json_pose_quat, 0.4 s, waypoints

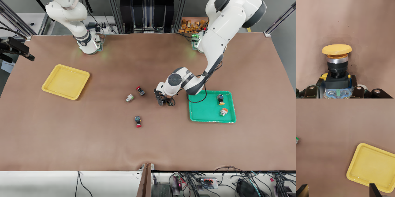R 517 -485 536, -9 3 -100, 7 -100 -3, 84. L 515 156 18, 0 0 -100, -95 -31 0, 37. Camera 828 26 939, -34 -2 -94, 0 100 -2
{"right": {"position": [0.517, -0.485, 0.536], "rotation": [0.014, -0.998, -0.036, 0.044], "gripper": 0.084}, "left": {"position": [0.515, 0.156, 0.018], "rotation": [0.000, -0.809, 0.587, 0.002], "gripper": 0.037}}

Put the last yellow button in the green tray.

{"left": {"position": [0.515, 0.158, 0.060], "rotation": [0.000, -0.821, 0.571, 0.001], "gripper": 0.000}}
